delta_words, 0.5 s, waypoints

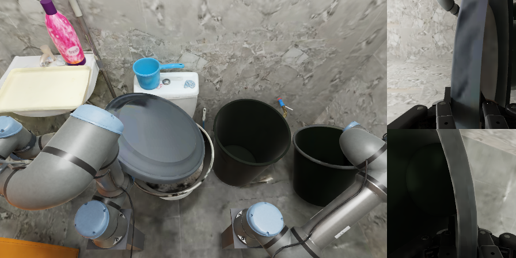R 988 1118 475, 4 99 -11, 41 -11 -91, 17. L -314 688 434, 96 0 27, 0 100 0, 28. Camera 1620, 2 84 55, 100 -2 0

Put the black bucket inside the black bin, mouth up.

R right 1 up 2 tipaway 1 close 17 L left 1 tipaway 0 close 28
